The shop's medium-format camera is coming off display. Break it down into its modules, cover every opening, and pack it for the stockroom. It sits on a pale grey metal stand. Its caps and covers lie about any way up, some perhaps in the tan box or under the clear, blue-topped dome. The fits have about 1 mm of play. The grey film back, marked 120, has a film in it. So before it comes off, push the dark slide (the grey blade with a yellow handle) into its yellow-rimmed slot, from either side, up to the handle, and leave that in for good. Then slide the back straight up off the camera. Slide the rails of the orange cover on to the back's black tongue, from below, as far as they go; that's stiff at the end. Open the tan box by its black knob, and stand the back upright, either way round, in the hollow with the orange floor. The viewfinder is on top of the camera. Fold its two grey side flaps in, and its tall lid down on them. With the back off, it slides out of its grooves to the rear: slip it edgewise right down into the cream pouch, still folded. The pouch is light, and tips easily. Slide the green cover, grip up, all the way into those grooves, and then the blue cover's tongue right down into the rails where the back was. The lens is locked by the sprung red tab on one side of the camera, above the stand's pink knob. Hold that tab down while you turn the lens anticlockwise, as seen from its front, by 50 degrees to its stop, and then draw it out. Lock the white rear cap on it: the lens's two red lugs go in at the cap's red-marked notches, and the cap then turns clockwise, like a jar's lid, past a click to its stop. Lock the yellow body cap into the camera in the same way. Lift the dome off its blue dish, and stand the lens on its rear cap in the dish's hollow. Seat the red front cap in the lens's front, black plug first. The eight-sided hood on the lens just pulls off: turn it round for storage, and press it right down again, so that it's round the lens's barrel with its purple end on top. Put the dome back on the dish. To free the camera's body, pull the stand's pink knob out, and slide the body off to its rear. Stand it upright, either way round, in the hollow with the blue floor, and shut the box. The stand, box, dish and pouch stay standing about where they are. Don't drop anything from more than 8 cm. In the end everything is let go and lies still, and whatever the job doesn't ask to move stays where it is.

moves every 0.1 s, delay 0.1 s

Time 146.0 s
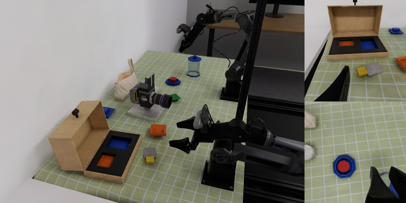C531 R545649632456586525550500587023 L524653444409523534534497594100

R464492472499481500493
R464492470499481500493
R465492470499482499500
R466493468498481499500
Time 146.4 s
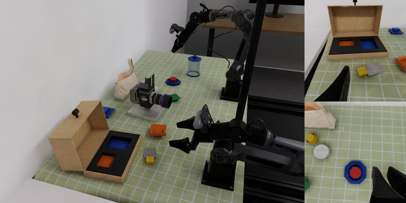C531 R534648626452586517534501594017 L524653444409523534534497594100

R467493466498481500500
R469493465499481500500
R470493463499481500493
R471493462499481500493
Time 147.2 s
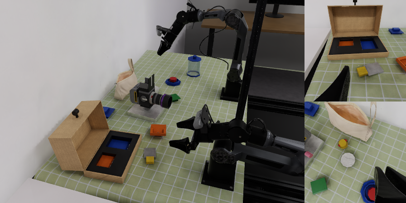C531 R510645606448585496494502600009 L524653444409523534534497594100

R478494455498481501500
R479494454499480500500
R481494453499480500500
R483494452499480501491
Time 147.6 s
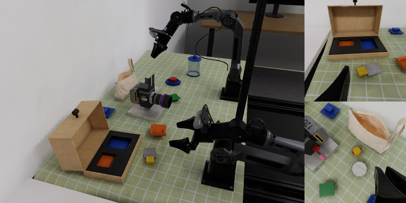C531 R502644595448584486478502597009 L524653444409523534534497594100

R485494452498481501491
R486495451498481501500
R492495464499486500500
R494496464499486501500
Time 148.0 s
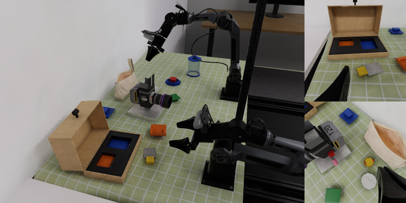C531 R493643579451583475458503591000 L524653444409523534534497594100

R494495460499485501500
R492495453499482501500
R496495462499486501500
R499495461499485501500
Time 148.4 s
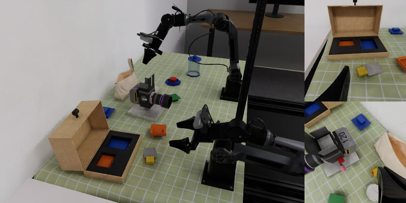C531 R489643568453582468446502584000 L524653444409523534534497594100

R499495458498484501500
R498495453498482501500
R500495462499486501500
R502496461499486501500
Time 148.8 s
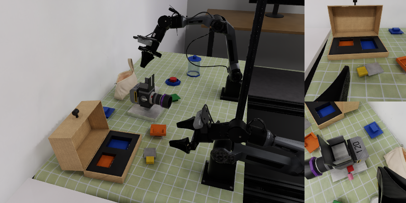C531 R487642556457581460434502575000 L524653444409523534534497594100

R503495458499484501500
R503495454498483501500
R505496461498486501500
R506496466498487501500
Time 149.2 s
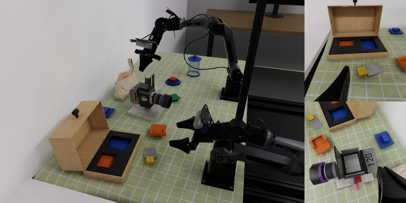C531 R485642546461580455425501567000 L524653444409523534534497594100

R507496470499488501500
R507495472499489501500
R507495475499490500500
R507495477499491500500
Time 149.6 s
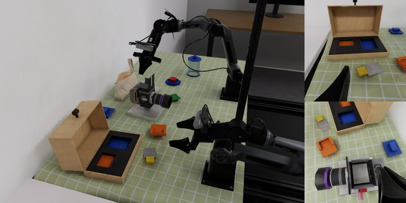C531 R485642537464579450419500559000 L524653444409523534534497594100

R507496481499492500500
R507496483499493500500
R507496484499494500500
R507495484499494500500
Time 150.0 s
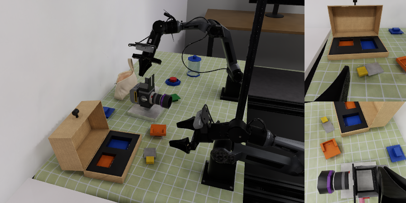C531 R485642532466578448416500554000 L524653444409523534534497594100

R507495484499493500500
R506495487499494500500
R507496490499495499500
R507496492500496499500
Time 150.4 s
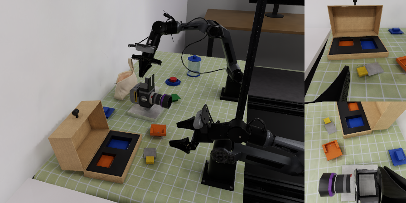C531 R485642529468578446414500551000 L524653444409523534534497594100

R506496493500496499500
R506495493500497499500
R506496494500497499500
R507496494500497499500
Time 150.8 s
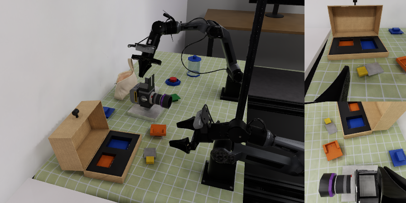C531 R485642529468578446414500550000 L524653444409523534534497594100

R507496494500497499500
R507497494500497499500
R507497494
R507496495
R507496494
R507497494
R506497495
R506497495
R507496495
R507496495
R506497495
R506497495
R507496495
R507496495
R506497495
R506496495
R507496495
R507496495
R507497495
R504503489
R502510484500497499500
R500516481
R499519480
R503514489
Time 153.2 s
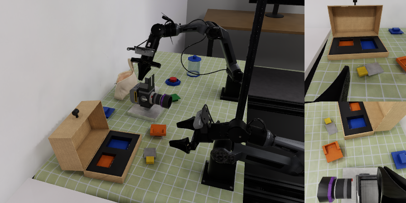C531 R484645526469578446413500550000 L524653444409523534534497594100

R507508497
R510502504
R510498509
R510497512
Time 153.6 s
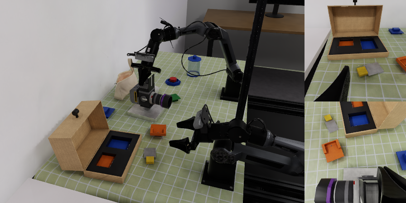C531 R485650525470578446413501549000 L524653444409523534534497594100

R510499512
R509502510
R508503507
R506503504
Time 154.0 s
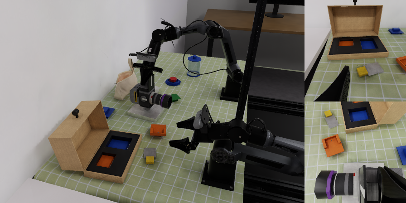C531 R487652528470579446413501549000 L524653444409523534534497594100

R505502502
R504499500
R504496500
R505485501
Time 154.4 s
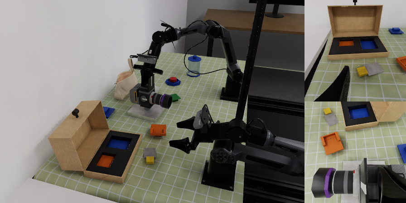C531 R487655530470578445413501549000 L524653444409523534534497594100

R506474502
R509461507500499504500
R512451512500499508500
R515448518500498511500
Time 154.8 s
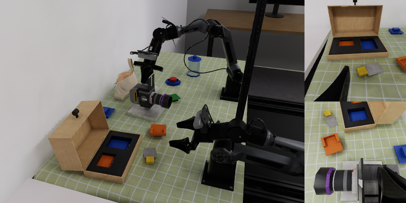C531 R487649531468577445413498549000 L524653444409523534534497594100

R517450521500498512500
R518476523501498506500
R518500523500498500500
R515523517500497494500
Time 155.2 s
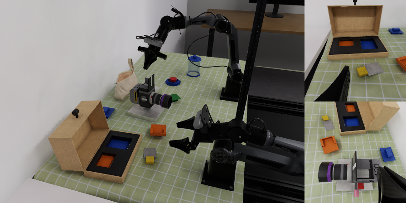C531 R490636539459574447414488550000 L524653444409523534534497594100

R513534511500497490500
R510525503499497492500
R508526499499497491500
R508528496498497491500
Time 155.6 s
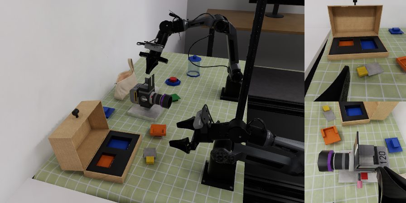C531 R492646544464577447413494550000 L524653444409523534534497594100

R505520490498497493500
R502511485498498495500
R500502481499498497500
R497496478
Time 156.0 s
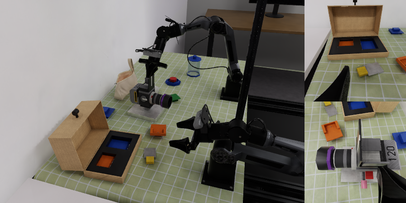C531 R493653543469579446413499549000 L524653444409523534534497594100

R496494477
R495495478
R497499482
R498503486
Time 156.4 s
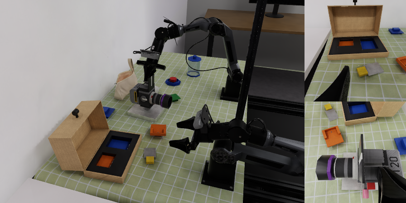C531 R490653537470578446413500549000 L524653444409523534534497594100

R501502491
R502500493
R503487495499498500500
R504477495499498501500
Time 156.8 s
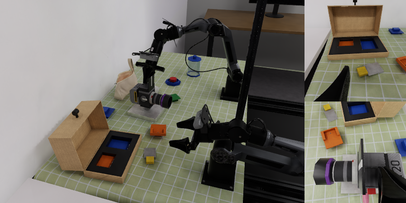C531 R489654536469578446413500549000 L524653444409523534534497594100

R507463494499498504500
R511454493499498507500
R517448491499498509500
R521447489499498510500
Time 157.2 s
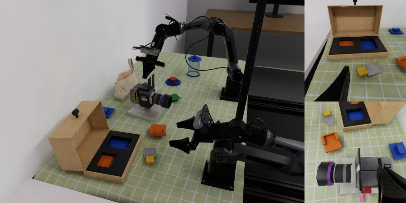C531 R489645535465576446413496550000 L524653444409523534534497594100

R530460484499497506500
R537475480499497502500
R532503482500498495500
R525523486501499491500
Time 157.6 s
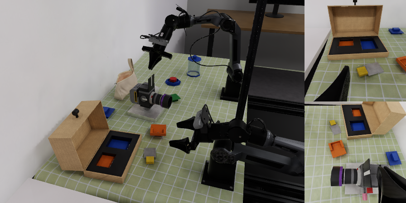C531 R497633531461573444413490549000 L524653444409523534534497594100

R515522492501499492500
R507522496501499492500
R500523498501499492500
R491517500500499493500
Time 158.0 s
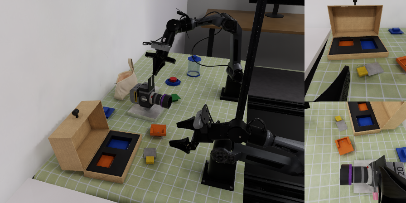C531 R500641529466577445413497549000 L524653444409523534534497594100

R484507502500498496500
R480502503
R480503505
R487504504
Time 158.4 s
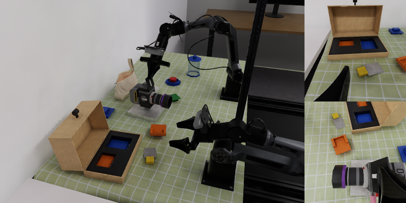C531 R494645530469578445413500548000 L524653444409523534534497594100

R492506504
R495506503
R496506502
R497504501
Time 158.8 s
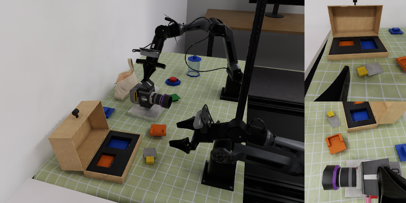C531 R490648531470578445413501549000 L524653444409523534534497594100

R498503500
R498502500
R499501500
R498501500
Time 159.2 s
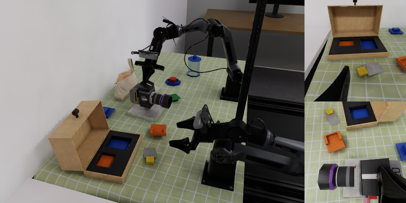C531 R489651532471579446413501548000 L524653444409523534534497594100

R498502500
R499502500
hold
hold
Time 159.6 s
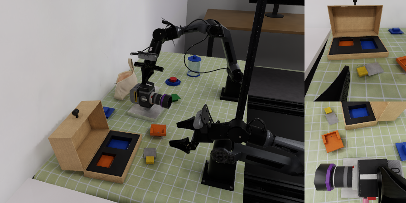C531 R488653532470578445412501548000 L524653444409523534534497594100

R502498499
R502498499
R502499499
R502499498
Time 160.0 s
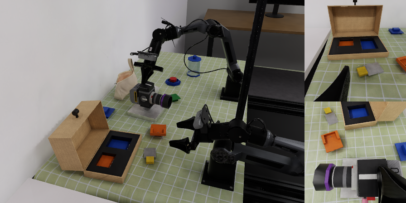C531 R488653533470578445412500548000 L524653444409523534534497594100

R502499498
R503499498
R503499499
R503499498
R502499498
R503499499
R503499499
R502499499
R502499499
R503499499
R503499499
R502499498
R502499499
R503498499
R503499499
R502499498
R502499498
R503499499
R503499499
R503498498
R503499499
R502500499
R502501499
R502503498
R502504499
R502504499
R502503499
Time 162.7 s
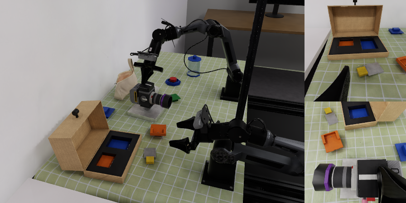C531 R488653532470578445412500548000 L524653444409523534534497594100

R502502499
R502502499
R502502499
R502502499
R502502499
R502502499
R502501499
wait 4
R502495499 L499500501493502496500
R502489500 L499499501487504492500
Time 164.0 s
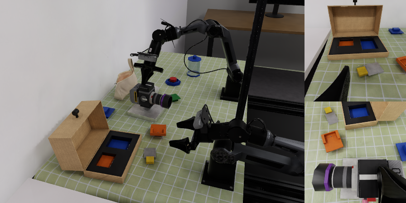C531 R488654532471578445412501548000 L524654444409524533534497594100

R502484500 L498499502482506489493
R501479500 L497499503480507488493
R500482501 L495500503479509487492
R500487501 L494501503479509487500
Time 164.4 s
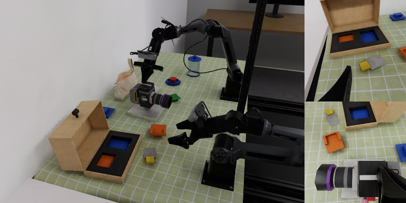C531 R488651532471578444412501547000 L523653445415540533540510591092

R500490501 L493501504479510487494
R500491501 L492502504480510487500
R500491501 L491503504480511487494
R500491501 L490504504480512487500
